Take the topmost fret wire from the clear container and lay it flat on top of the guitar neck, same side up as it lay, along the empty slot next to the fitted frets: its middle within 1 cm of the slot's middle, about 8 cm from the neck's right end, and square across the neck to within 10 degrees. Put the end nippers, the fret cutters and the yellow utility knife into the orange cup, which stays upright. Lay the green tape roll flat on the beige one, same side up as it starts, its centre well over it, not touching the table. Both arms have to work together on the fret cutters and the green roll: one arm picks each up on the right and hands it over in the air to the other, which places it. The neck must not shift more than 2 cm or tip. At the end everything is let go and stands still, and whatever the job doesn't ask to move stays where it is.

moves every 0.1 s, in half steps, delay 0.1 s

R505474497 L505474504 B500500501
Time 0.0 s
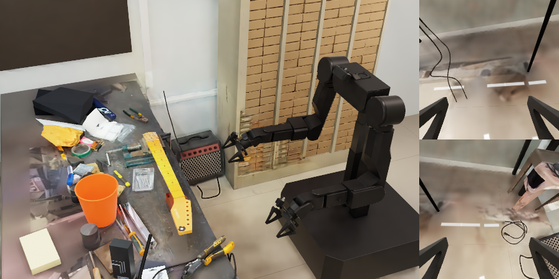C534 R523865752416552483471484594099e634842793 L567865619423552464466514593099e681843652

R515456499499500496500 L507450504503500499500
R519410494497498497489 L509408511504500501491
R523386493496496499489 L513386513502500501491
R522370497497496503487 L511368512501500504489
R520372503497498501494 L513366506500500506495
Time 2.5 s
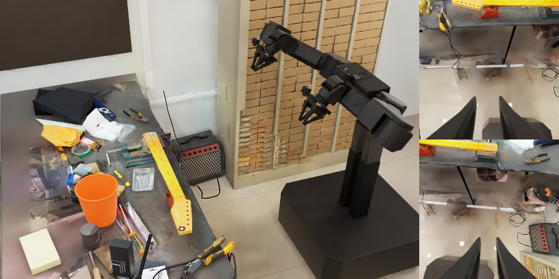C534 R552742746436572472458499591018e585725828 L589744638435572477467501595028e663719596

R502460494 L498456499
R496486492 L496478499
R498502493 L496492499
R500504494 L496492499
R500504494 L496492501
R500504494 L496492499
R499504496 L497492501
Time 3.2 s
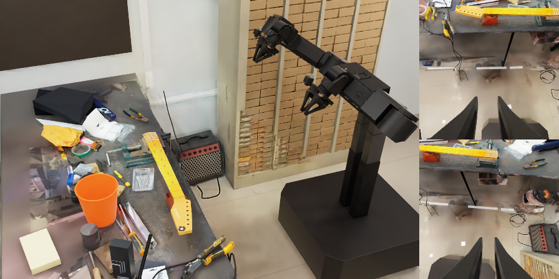C534 R553732745436572471458500591014e588718828 L589733639434571476467500594024e666712598

L500494500
hold
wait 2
B505500500
B510499500
B515499500
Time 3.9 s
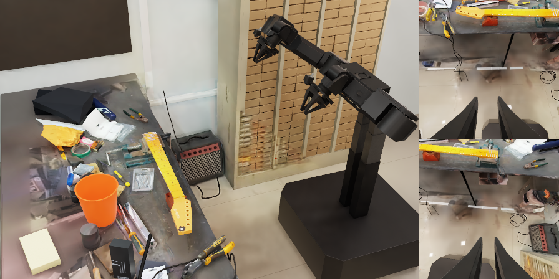C534 R553732744437572471458500591014e587717827 L589733639434571476466500594024e666712599

B519499500
B520499500
B521499500
B520499500
B520498500
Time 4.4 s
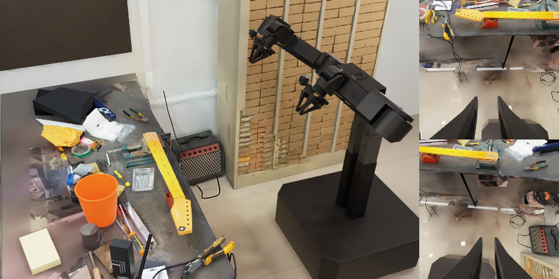C534 R548732743437572471458500591014e583717825 L584733637434571476466500594024e661712597

B520498500
B520498500
B520498500
B520499500
B520499500
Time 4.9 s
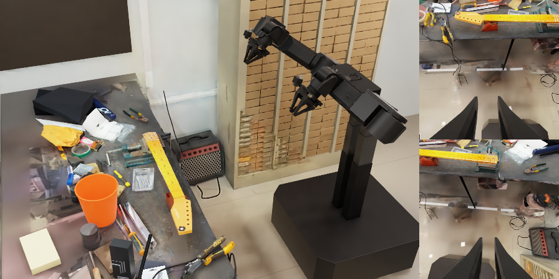C534 R542732741437572471458500591014e577717824 L578733636434571476466500594024e655712595

B520499500
B520498500
B520498500
B520498500
B520498500
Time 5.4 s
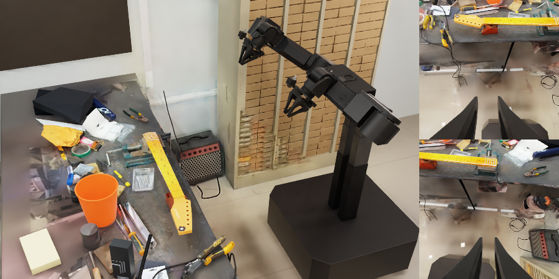C534 R537732739437572471458500591014e572717822 L573733634434571476466500594024e650712594

B520499500
B521499500
B521499500
B521498500
B520498500
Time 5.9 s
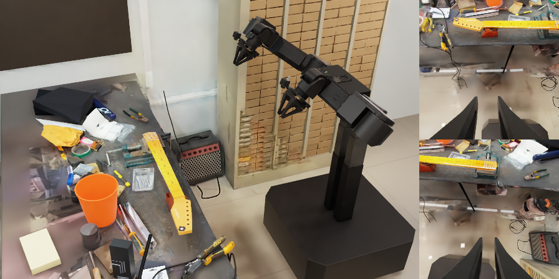C534 R530732737437572471458500591014e565717820 L567733632434571476466500594024e644712592

B520498500
B520498500
B520498500
B520499500
B520499500
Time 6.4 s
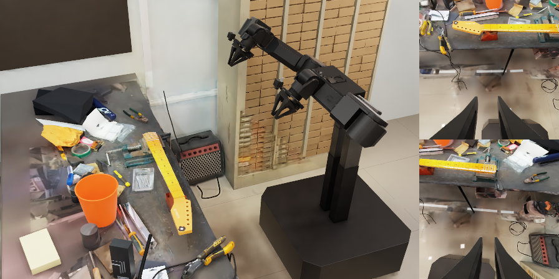C534 R524732736437572471458500591014e559717819 L561733630434571476466500594024e638712590

B520499499
B520498500
B520498500
B520498500
B520498500
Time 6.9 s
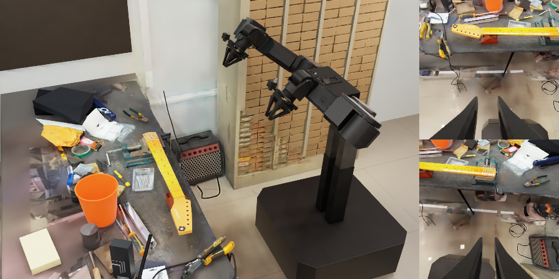C534 R519732734437572471458500591014e554717817 L555733629434571476466500594024e632712588

B520499500
B520499500
B520499500
B520498500
B520498500
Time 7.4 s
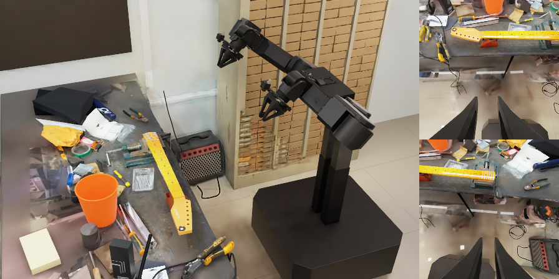C534 R513732733437572471458500591014e548717815 L550733627434571476466500594024e627712587

B520498500
B521498499
B521498500
B521499500
B520499500
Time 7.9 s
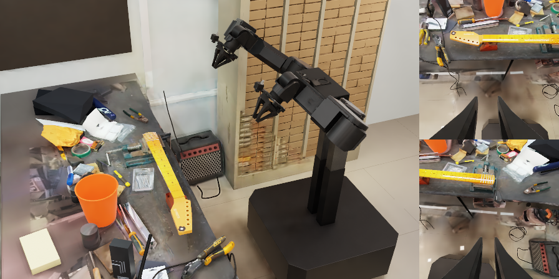C534 R507732731437572471458500591014e542717813 L543733625434571476466500594024e620712585

B520499500
B520498500
B520498500
B520498500
B520498500
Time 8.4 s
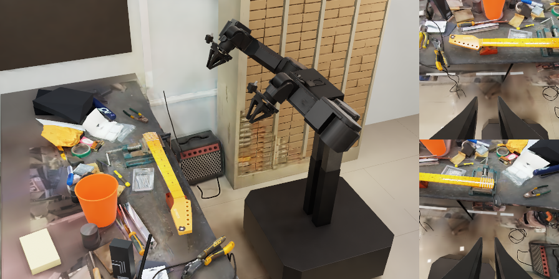C534 R501732729437572471458500591014e536717812 L537733624434571476466500594024e614712583

B520499500
B520499500
B520499500
B520498500
B520498499
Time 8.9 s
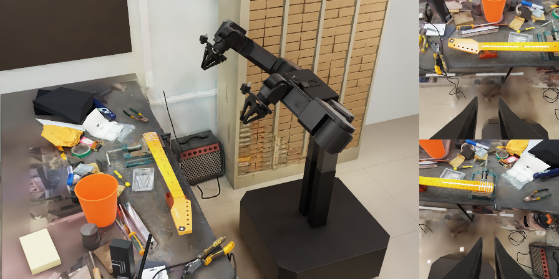C534 R495732727437572471458500591014e530717810 L532733622434571476466500594024e609712582

B520498499
B520498500
B520499500
B520499500
B520499500
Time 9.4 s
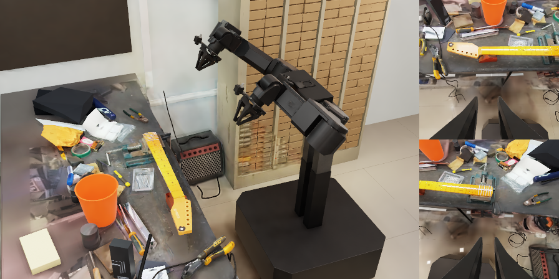C534 R490732726437572471458500591014e525717808 L526733620434571476467500594024e603712580

B520498500
B520498500
B520498500
B521498500
B521498500
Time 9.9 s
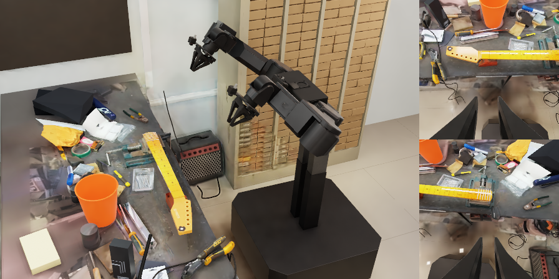C534 R484732724437572471458500591014e519717807 L520733618434571476467500594024e597712578

B521498499
B520499500
B520499500
B520499500
B520499500
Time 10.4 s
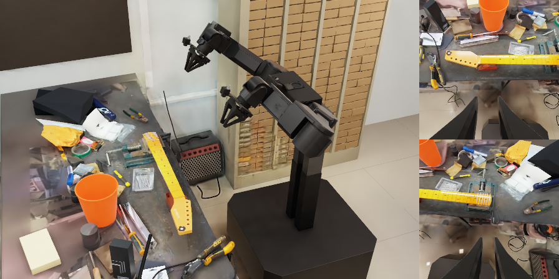C534 R478732722437572471458500591014e513717805 L514733617434571476467500594024e591712577

B520498500
B520498499
B520498500
B520498500
B520498500
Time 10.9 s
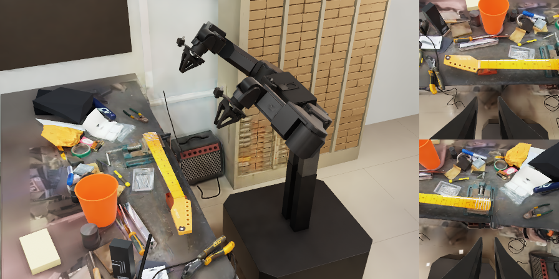C534 R472732721437572471458500591014e507717803 L508733615434571476467500594024e585712575

B520498499
B520499499
B520499500
B520499500
B520499500
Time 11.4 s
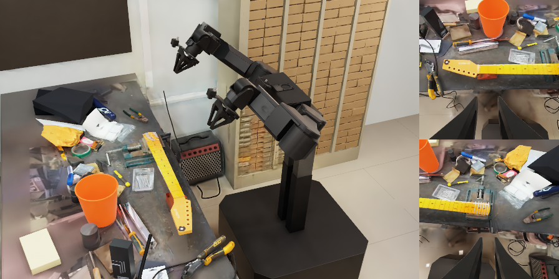C534 R466732719437572471458500591014e501717802 L502733613434571476467500594024e579712573

B520498500
B520498500
B520498500
B520498500
B520498500
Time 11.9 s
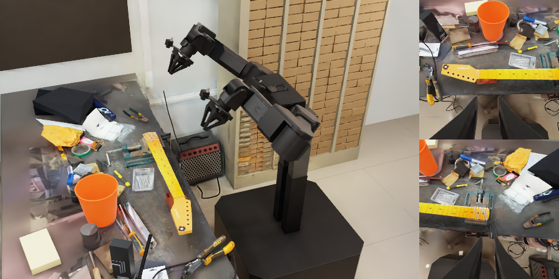C534 R460732717437572471458500591014e496717800 L497733612434571476467500594024e573712572

B521498499
B521499499
B521499500
B520499500
B520498500
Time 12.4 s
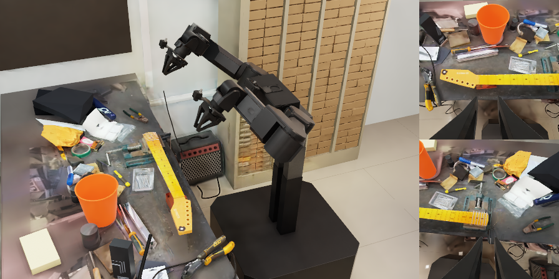C534 R455732716437572471458500591014e490717798 L491733610434571476467500594024e567712570

B520498500
B520498500
B520498499
B520499499
B520499500
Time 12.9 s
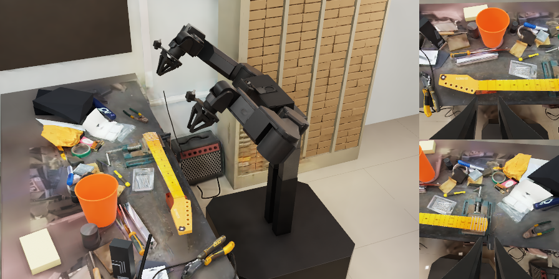C534 R449732714437572471458500591014e484717797 L485733609434571476467500594024e562712568

B520499500
B520498500
B520498500
B520498500
B520498500
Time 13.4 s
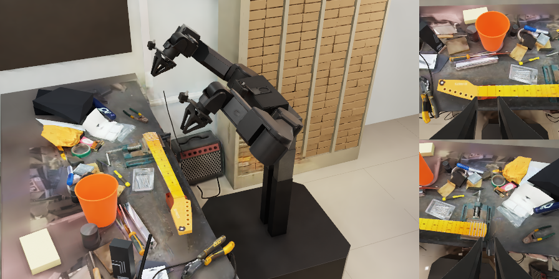C534 R443732712437572471459500591014e478717795 L479733607434571476467500594024e556712566

B520499500
B520499500
B520499499
B520498500
B520498500
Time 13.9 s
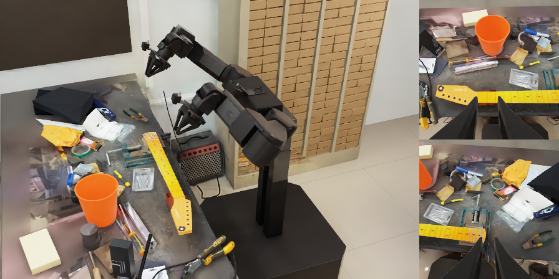C534 R437732711437572471459500591014e472717793 L473733605434571476467500594024e550712565

B520498499
B520498500
B521498500
B521498500
B521499500
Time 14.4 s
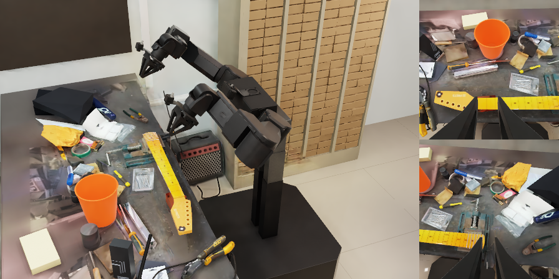C534 R431732709437572471459500591014e467717792 L467733604434571476467500594024e544712563

B520499500
B520499500
B520499500
B520498499
B520498499
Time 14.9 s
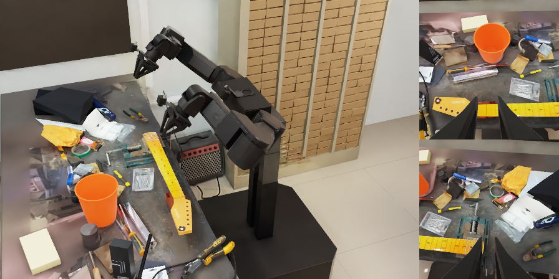C534 R425732707437572471459500591014e461717790 L461733602434571476467500594024e538712561

B520498500
B520498500
B520498500
B515499500
B510499500
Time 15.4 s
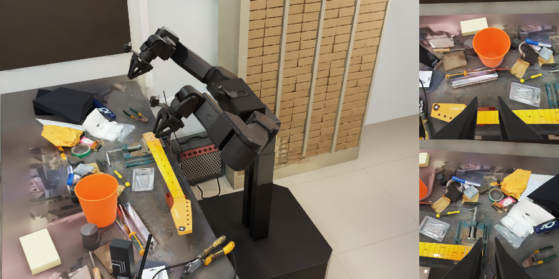C534 R420732706437572471459500591014e455717789 L456733600434571476467500594024e533712560

B506499500
hold
hold
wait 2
R505514478505492497500
R512530458509484492500
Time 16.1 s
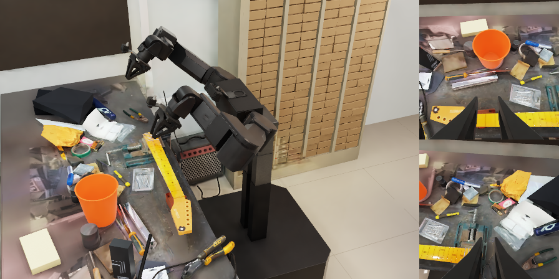C534 R418732705437572471458500591014e453717787 L454733600434571476467500594024e531712559

R518546441515478488500
R516548438515476488500e476486458
R514536450509480491500e487480468
R508534456513484494500
R511532449513480492500
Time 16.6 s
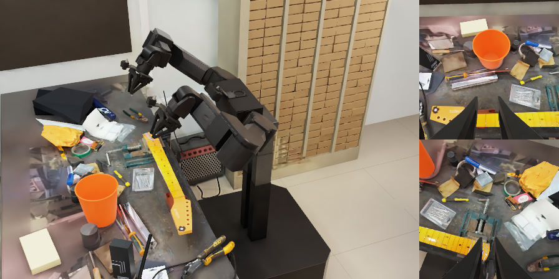C534 R422743693449580469442495582014e447716779 L454733600434571477467500594024e530712559

R510534451512482489500
R509542453513482487500e484484459
R511546449513480487500e487480456
R506534458513486494500
R507526454511484493500
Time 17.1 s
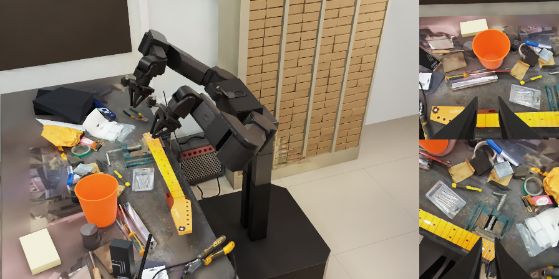C534 R426752681462588470428493569014e443713769 L454733600434571477467500594024e530712559

R509540448514480490500
R509538454512484489500e491482451
R511544455513484487500e492480449
R502538454514484490500
R502524454511486493500
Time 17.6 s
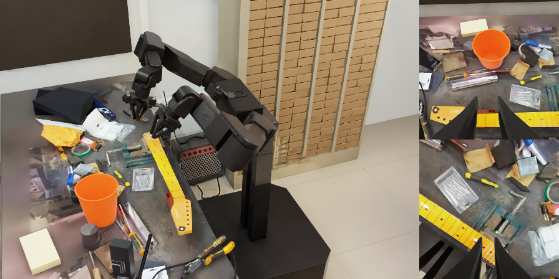C534 R429761669475593474416492554014e439711758 L454733600434571477467500594024e531712559

R507534454511484491500
R510548451515482488500e487496437
R507544454512486489500e493490439
R504540455513486494500
R504542455512484489500
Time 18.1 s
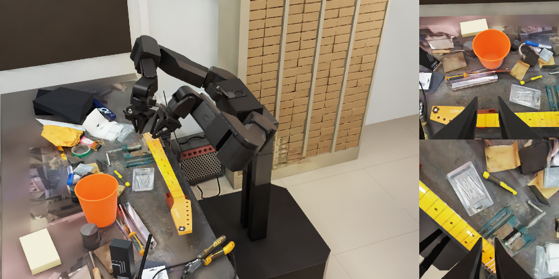C534 R433769657485597480408494539014e437710743 L454733600434571476467500594024e531712559

R507546454512484489500
R504558455514486490500e493510432
R504558457513486494500e498508430
R504558457515488494500
R503566467513490494500
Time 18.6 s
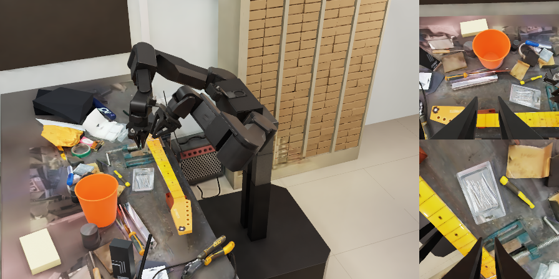C534 R436780647495599489403498523014e435712728 L454733600434571477467500594024e531712559

R497572476510494495500
R499566483509494497500
R501548485507496498500e503508461
R500538487504496499500e507500466
R495532496506498502500
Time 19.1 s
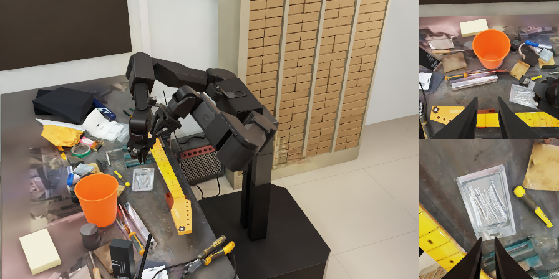C534 R437794641500600496401500516014e433718717 L454733600434571477467500594024e531712559

R494526494
R497522495504498501500
R499524496
R499524496
R499522496503500499500e504500482
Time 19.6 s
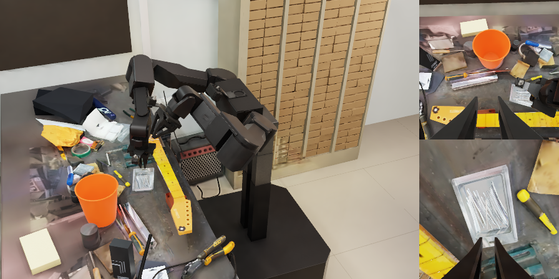C534 R437799641499600498401499515014e434719714 L454733600434571477467500594024e531712559

R499522496e504500480
R499516497504498501500
R497508497
R494504498
R494502498
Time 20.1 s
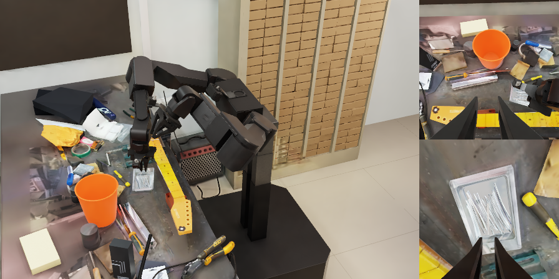C534 R437802640500600499401500514014e434720711 L454733600434571477467500594024e531712559

R496500499
R497502497
hold
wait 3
R501506498501500498500
R501512496
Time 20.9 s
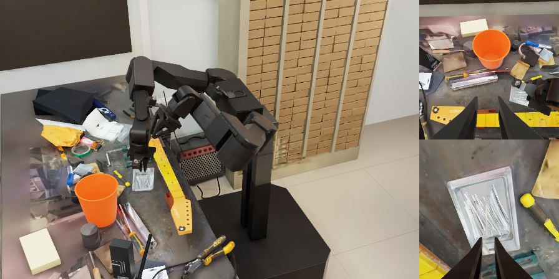C534 R436802640499600499401499514014e434720711 L454733600434571477467500594024e531712559

R501514498499500496500
R503516499
R501516498500500494500
R501514498
R501516498
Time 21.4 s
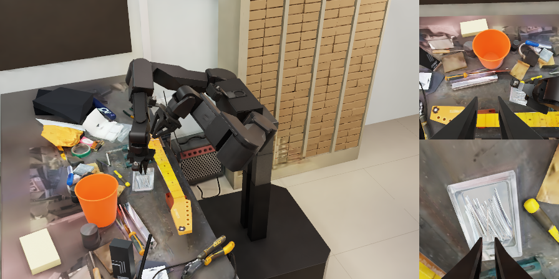C534 R437805639502600499401502513014e433722710 L454733600434571477467500594024e531712559

R503516499501500496500
R503516499
R503518499499500496500
R503518499
R502516501
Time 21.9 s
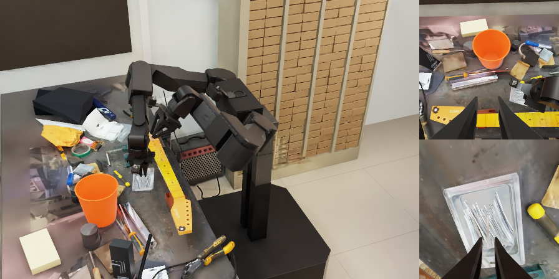C534 R437807638504600499401504512014e433724709 L454733600434571477467500594024e531712559

R502516501
R502516501
R502516501
R502514501
R503512499
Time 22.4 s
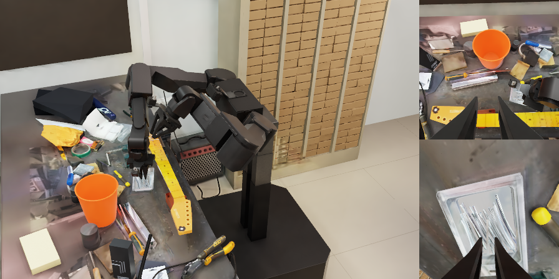C534 R437811638504600499401504512014e432727709 L454733600434571477467500594024e531712559

R504514499
R504516501
R504516501
R504514501
R504514501
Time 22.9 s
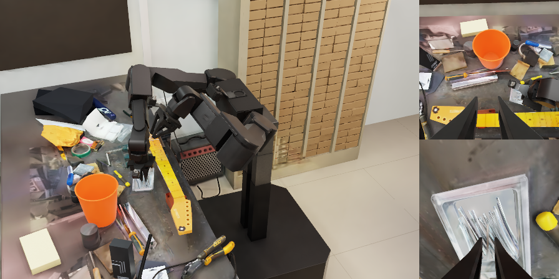C534 R437813638504600499401504512014e432728708 L454733600434571477467500594024e531712559

R504516501e493522502
R500500500
R500500500500500500500
hold
hold
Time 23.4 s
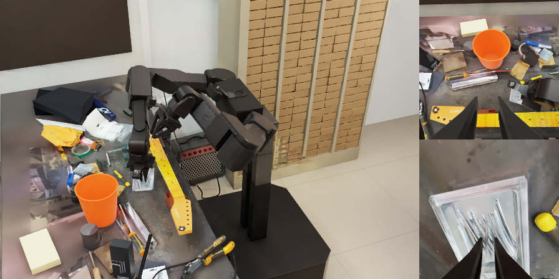C534 R437813638503600499401503511014e431729708 L454733600434571477467500594024e531712559

R500500500500500500486
R500500500500500500486
hold
hold
hold
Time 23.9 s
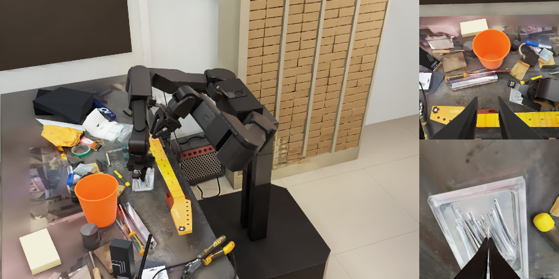C534 R436813638502600499401502511001e432728708 L454733600434571477467500594024e531712559

hold
R499464502500488500499
R499426502499476502499
R491396501496470507499
R480376504494468511499
R481402519495468509499
R483426526493468508499
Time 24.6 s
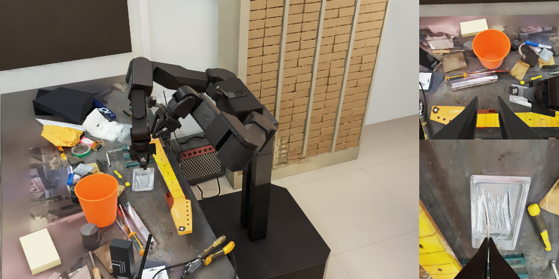C534 R439799639503600502401503487001e434721711 L454733600434571477467500594024e531712559

R487448538494466506499e512452546
R494458542494466506499e514452547
R496470551497466509499
R501484553496466505499
R503488556494464504499
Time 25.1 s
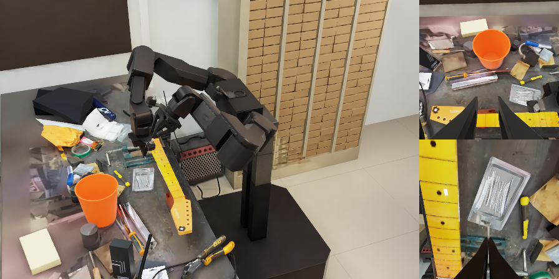C534 R438788647498600496412496453001e436712722 L454733600434571477467500594024e531712559

R504486552494464504499
R506484551492464504499e502492558
R505484548492464506499e501496555
R506482551494466506499
R508482547492464504499
